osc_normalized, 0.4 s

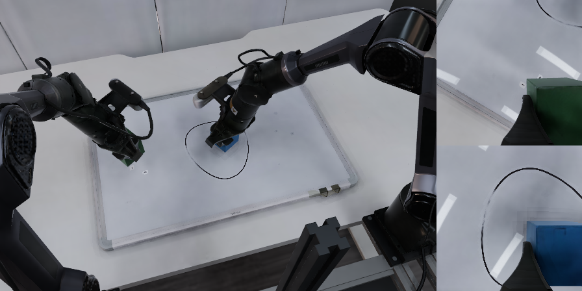R 315 -45 74, 26 16 -95, 51 -86 0, 49. L 306 182 130, 16 -28 -95, -85 -52 1, 49. Camera -193 132 774, 56 -17 -81, -30 -96 0

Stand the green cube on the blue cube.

[0.002, -0.001, -0.103, -0.001, -0.001, 0.004, 0.25, -0.001, 0.000, -0.001, 0.000, 0.000, 0.000, 0.29]
